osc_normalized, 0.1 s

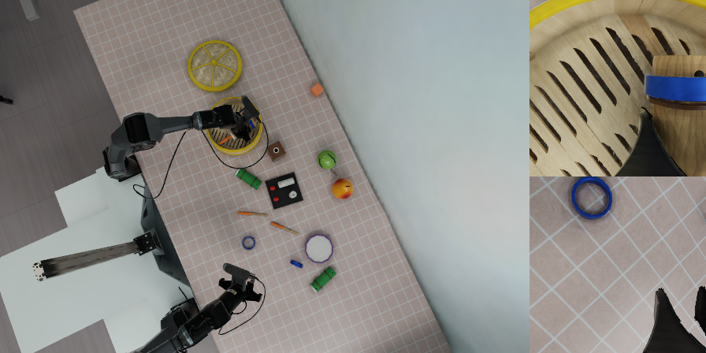R 268 -268 126, 42 5 -91, 71 -64 30, 24. L 469 245 54, 21 4 -98, 17 -98 0, 38. Camera 407 -88 1199, 5 11 -99, 91 -42 0

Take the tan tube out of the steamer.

[0.000, 0.000, 0.000, 0.000, 0.000, 0.000, 0.51, -0.001, 0.004, 0.070, 0.001, 0.004, 0.000, 0.36]
